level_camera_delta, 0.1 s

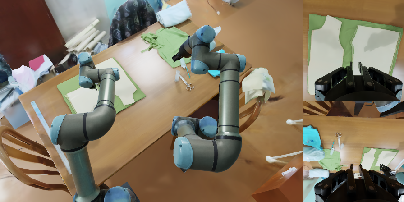R 139 867 784, -30 88 36, -77 -1 -63, 24. L -376 1173 796, -1 100 3, -73 2 -68, 25. Camera 1276, 0 86 50, 100 0 0

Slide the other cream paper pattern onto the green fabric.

R500500500500500500501 L476419452507502504499
